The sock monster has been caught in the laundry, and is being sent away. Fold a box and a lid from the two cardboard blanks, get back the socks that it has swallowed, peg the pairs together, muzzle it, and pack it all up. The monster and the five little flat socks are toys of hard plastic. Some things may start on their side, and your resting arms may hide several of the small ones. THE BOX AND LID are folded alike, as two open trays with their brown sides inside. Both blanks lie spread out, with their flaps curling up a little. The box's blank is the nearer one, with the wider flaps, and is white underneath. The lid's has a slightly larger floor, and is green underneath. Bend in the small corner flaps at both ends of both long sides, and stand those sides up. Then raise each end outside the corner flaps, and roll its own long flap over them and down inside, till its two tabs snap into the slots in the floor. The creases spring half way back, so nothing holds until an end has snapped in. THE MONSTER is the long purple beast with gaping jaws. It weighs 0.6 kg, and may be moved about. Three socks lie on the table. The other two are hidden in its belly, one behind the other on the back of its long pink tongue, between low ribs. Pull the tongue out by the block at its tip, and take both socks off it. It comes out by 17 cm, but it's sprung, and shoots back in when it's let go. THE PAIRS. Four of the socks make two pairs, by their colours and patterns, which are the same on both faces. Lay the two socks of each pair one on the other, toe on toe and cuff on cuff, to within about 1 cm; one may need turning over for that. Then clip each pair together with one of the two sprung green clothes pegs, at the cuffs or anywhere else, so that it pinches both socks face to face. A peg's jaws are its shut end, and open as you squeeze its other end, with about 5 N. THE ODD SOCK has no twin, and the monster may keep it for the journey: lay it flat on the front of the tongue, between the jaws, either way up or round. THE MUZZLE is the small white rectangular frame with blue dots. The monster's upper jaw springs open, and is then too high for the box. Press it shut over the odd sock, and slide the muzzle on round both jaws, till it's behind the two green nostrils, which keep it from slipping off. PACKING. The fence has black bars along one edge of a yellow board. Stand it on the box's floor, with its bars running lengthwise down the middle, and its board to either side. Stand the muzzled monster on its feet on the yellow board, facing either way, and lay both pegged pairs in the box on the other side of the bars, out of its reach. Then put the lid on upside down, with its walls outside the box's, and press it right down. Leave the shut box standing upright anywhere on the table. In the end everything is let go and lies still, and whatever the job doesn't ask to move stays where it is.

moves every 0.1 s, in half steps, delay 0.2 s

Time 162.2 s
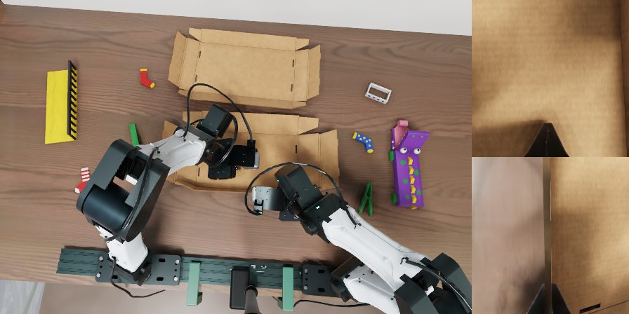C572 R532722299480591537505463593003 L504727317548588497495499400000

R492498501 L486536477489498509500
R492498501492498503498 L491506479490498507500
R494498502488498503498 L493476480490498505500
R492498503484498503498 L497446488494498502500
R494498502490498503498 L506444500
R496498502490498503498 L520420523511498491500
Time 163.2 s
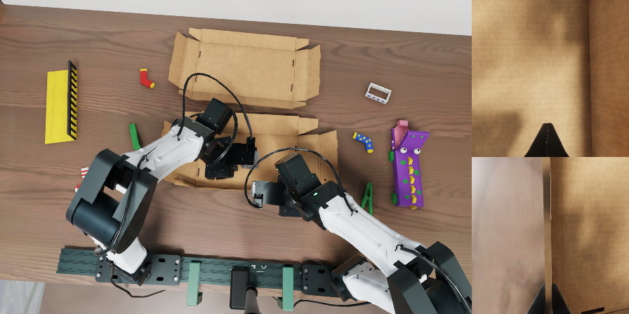C572 R532722299480594526506475597003 L503717314545589492495494400000

R500498504486498501498 L465436492496500500532
R500498504486500501498 L460434495498500500519
R489496487486498503498 L450442505502500498540
R480494469486498503498 L440456500500502502540
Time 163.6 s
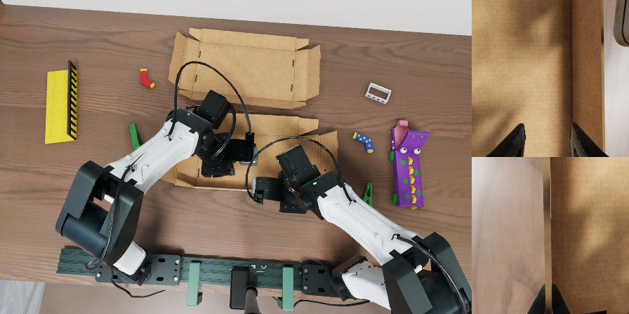C572 R532722300480596518506483598003 L500708312543590489496490401032

R471490458484498503498 L427470491496504504525
R476492468488500503498 L452474501502504502506
R469492458494500502498 L464476506506506500514
R462494444496500502498 L468478504506504500512
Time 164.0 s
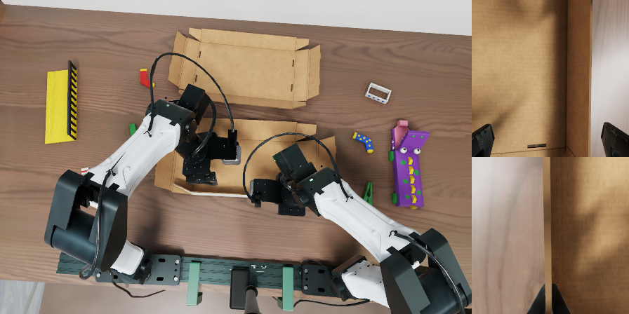C572 R530721295479597509505491600003 L489704309539591483498482402075

R457494433 L466478504504504500506
R463498424496506500498 L470478504506502500500
R468502418494508498498 L476480506506502500500
R475504422494510498498 L478482505506502500500
